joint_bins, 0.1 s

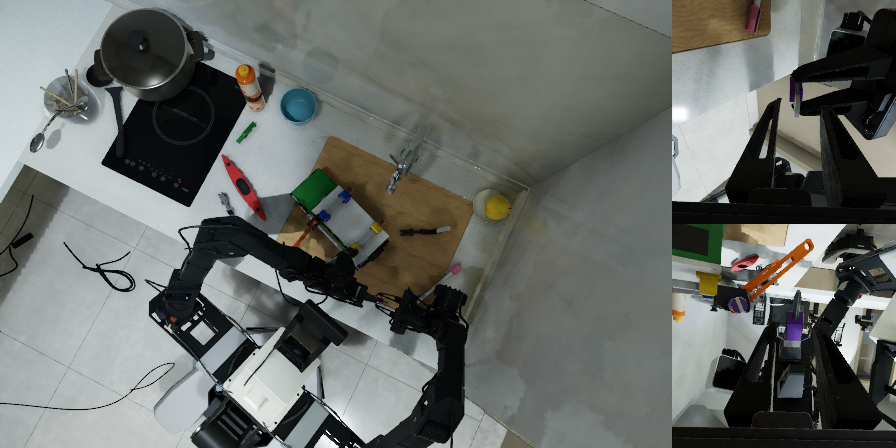R joints 23 97 -93 49 47 93, 321 -84 181, -23 82 -53, -95 -31 -8, 25. L joints -61 98 -72 -4 8 -58, 308 -54 192, 30 -74 -61, 14 -59 79, 26. Camera 237 8 1458, 12 10 -99, 65 -76 1

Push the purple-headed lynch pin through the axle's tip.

128 128 128 128 128 128 0 128 130 127 127 128 128 73
